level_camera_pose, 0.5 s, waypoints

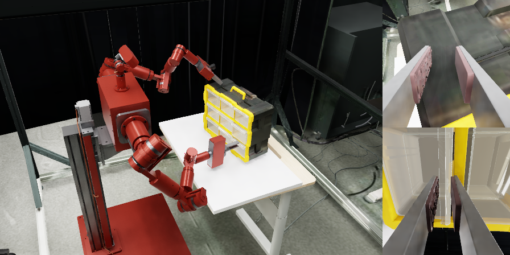R 238 1165 1545, 83 5 55, 4 -100 2, 12. L 156 935 1821, 70 70 15, 22 -1 -97, 24. Camera 1263, 0 56 83, 100 0 0
R560791636583505555504400502012 L539734705570570515522499403024

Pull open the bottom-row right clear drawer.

R541792624584505555504400502000 L538734705568571515523499403024
